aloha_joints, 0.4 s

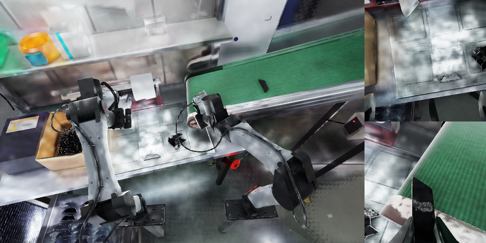R joints 29 80 60 -19 9 -5, 372 -53 202, 75 23 -62, 42 -89 17, 21. L joints 14 76 99 -85 5 11, 270 279 311, 46 2 -89, 3 -100 -1, 98. Camera -150 43 917, 55 -1 -83, -5 -100 -2
[0.241, 1.335, 1.724, -1.483, 0.093, 0.188, 1.00, 0.507, 1.401, 1.051, -0.337, 0.163, -0.090, 0.21]

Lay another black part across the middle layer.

[0.241, 1.335, 1.724, -1.483, 0.093, 0.188, 1.00, 0.698, 1.488, 0.857, 0.038, 0.045, -0.027, 0.14]
